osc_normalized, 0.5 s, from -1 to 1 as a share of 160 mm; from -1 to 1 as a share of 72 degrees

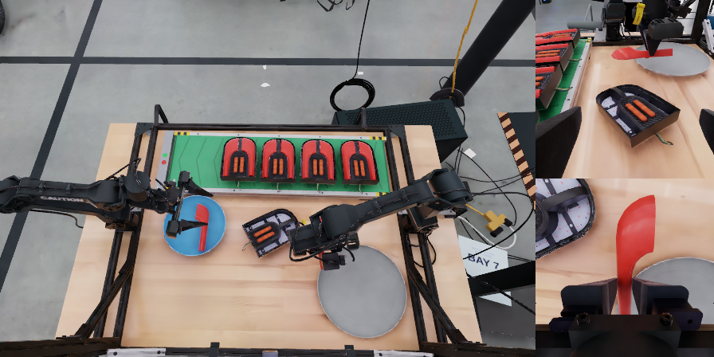R -92 -148 97, -2 -2 -100, 12 -99 2, 18. L -11 177 187, -9 -96 -27, -100 10 -1, 79. Camera -299 3 1034, 41 1 -91, 1 -100 0

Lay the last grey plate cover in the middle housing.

[0.170, 0.292, 0.014, 0.021, 0.020, -0.265, 0.66, 0.000, 0.000, 0.000, 0.000, 0.000, 0.000, -1.00]
